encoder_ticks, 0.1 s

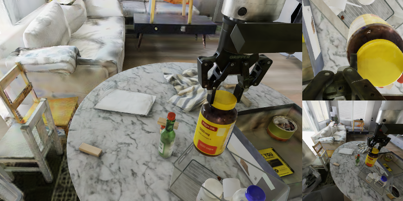R joints 16 0 -5 -113 -1 112 42, 541 101 315, -5 -1 -100, 52 85 -3, 55. Camera 381 445 569, 59 -51 -62, -62 -79 6
2232,2044,1986,765,2040,3317,2524,55

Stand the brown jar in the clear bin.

2229,2010,1982,714,2042,3361,2503,15
